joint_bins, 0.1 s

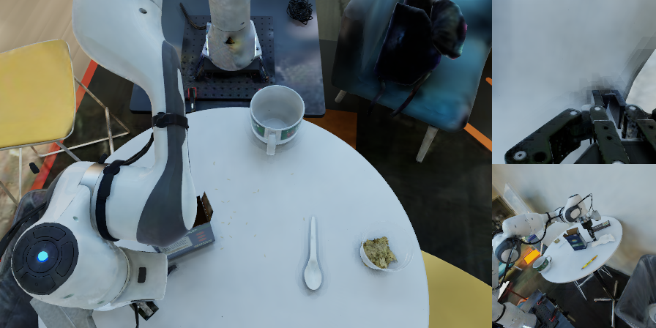R joints -25 46 18 -71 -12 113 -143, 727 -157 15, -1 2 -100, -71 -70 0, 14. Camera 814 39 725, -45 0 -89, 0 100 0

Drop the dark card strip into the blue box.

128 128 128 128 127 128 128 0
